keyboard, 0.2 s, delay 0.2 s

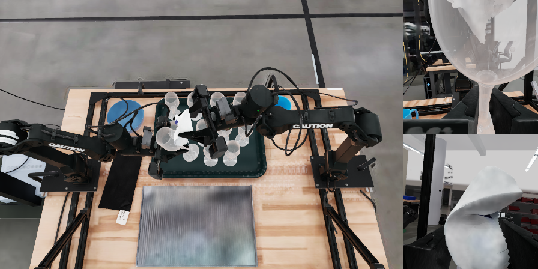R -60 582 291, -91 -26 -31, -29 -11 95, 38. L -60 735 297, 99 -14 -11, -10 6 -99, 8. Camera 1047, -1 91 42, 100 1 0

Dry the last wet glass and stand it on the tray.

R> x3 L> a1 k4 q8 x8
